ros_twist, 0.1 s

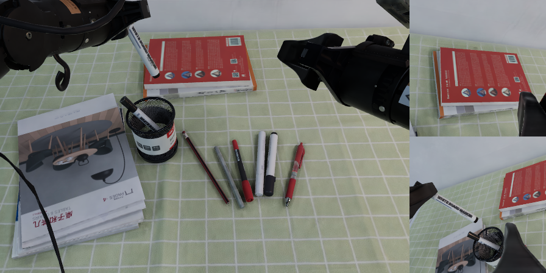R 336 -65 305, 79 53 -32, 28 -76 -59, 36. L 451 163 292, 86 -26 -45, -14 -95 27, 15. Camera 21 32 558, 62 3 -78, 2 -100 -3

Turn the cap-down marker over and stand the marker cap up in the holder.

right_twist: {linear: {x: -0.029, y: -0.024, z: 0.038}, angular: {x: -0.52, y: -0.13, z: 0.27}}
right_gripper: {position: 0.037}
left_twist: {linear: {x: -0.003, y: 0.027, z: 0.022}, angular: {x: 0.50, y: -0.19, z: -0.22}}
left_gripper: {position: 0.011}
